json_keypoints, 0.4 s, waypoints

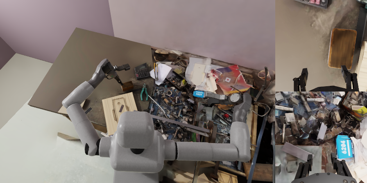R 399 -491 92, 32 45 -83, 95 -18 26, 41. L 556 168 85, 23 -24 -94, -84 -54 -6, 72. Camera -120 -5 1155, 48 2 -88, 5 -100 0
{"right": {"points": [360.7, -545.2, 191.8, 369.8, -485.6, 83.6, 427.7, -496.7, 99.6]}, "left": {"points": [528.7, 197.0, 198.1, 517.1, 143.3, 81.8, 594.6, 193.4, 87.7]}}

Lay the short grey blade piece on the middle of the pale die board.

{"right": {"points": [373.2, -527.1, 199.4, 369.5, -496.1, 80.3, 421.5, -484.3, 94.5]}, "left": {"points": [538.1, 131.8, 196.2, 501.4, 99.4, 77.3, 587.1, 133.8, 77.3]}}
